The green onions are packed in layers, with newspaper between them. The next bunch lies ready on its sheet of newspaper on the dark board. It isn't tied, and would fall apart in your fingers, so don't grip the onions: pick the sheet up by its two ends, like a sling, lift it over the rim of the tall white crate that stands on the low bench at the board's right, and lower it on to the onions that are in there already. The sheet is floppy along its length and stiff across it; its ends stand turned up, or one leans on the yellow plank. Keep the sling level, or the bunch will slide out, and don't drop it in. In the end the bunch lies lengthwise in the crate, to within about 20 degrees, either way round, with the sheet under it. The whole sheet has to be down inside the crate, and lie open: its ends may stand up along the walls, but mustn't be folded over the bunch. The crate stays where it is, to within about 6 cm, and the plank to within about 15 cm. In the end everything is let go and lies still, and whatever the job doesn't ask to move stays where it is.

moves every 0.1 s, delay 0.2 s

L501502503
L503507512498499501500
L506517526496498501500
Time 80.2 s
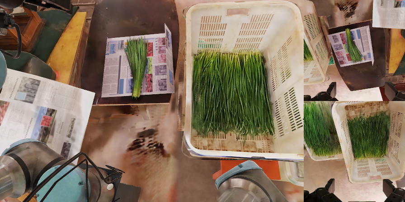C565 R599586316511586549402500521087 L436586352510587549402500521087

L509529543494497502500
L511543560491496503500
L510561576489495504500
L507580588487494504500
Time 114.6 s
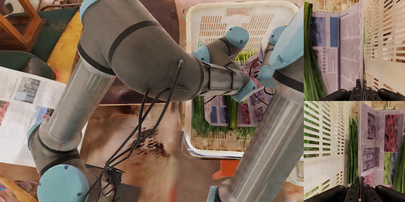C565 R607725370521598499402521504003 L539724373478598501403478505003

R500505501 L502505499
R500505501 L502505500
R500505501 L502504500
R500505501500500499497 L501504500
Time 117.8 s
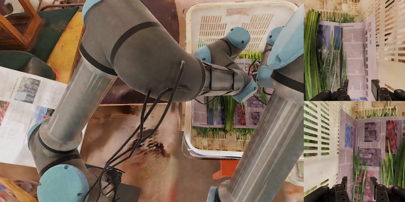C565 R607724371521598499402521504045 L540724373478598501403478505045

R496475499 L504475500500501498500
R497475499500500502500 L504474500500501497500
R498474499 L503474500
R498474499500500502500 L502474500
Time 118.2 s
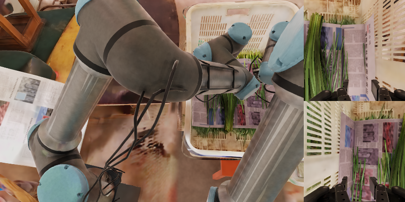C565 R605718371520598499402520504045 L541718373480598502402480505045

R499475499 L501474500500500498500
R499475499500500502500 L500474500500500498500
R500474499500500502500 L500474500500500497500
R500474500500500502500 L500474500
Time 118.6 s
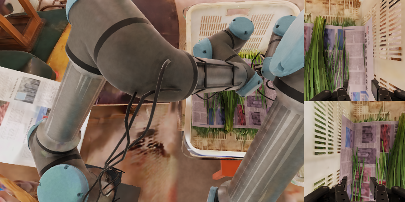C565 R605713371518598499402518504045 L542713373481598502402481506045

R500473500500500502500 L500474501
R501473500500500502500 L499474501500500498500
R501474500501500502500 L499474501500500498500
R501474500501500502525 L499473501500500497525
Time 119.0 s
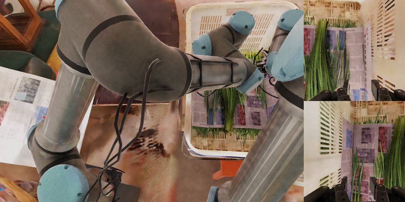C565 R604707370516599499401516504045 L542706373483599502402483506045

R501474500501500502525 L499473500500500497525
R501473500500500502525 L499474500499500497525
R501473500500500502525 L499474500499500498525
R501473500500500502510 L499474500500500498513
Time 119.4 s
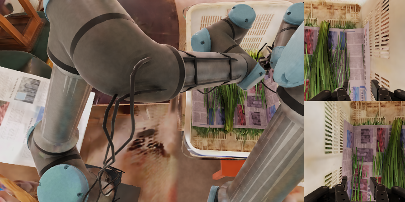C565 R604702370515599499401515504052 L542701373485599502401485506051

R501474500 L499474501500500498500
R500474500500500502517 L500473501500500498518
R500474500500500502517 L500473501500500497518
R500473500500500502517 L500473501500500497518
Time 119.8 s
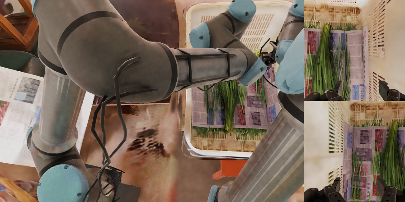C565 R604695371513599499401513504070 L542694373487599501401487506070

R501473500500500502517 L500473501500500497518
R501473500 L500473501500500497506
R501474499501500502500 L500473501
R501480499 L500479501
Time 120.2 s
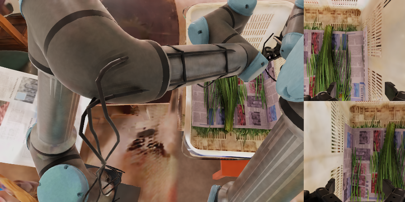C565 R604689371511599499401511504087 L542688373489599501401489506087

R501486499 L500485501
R501491500 L500491501
R501494500 L500494501
R501497500 L500497501
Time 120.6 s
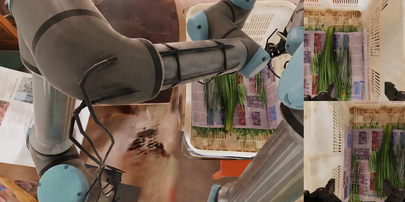C565 R604685370510600500401510504087 L542684373490600501401490506087

hold
hold
hold
hold
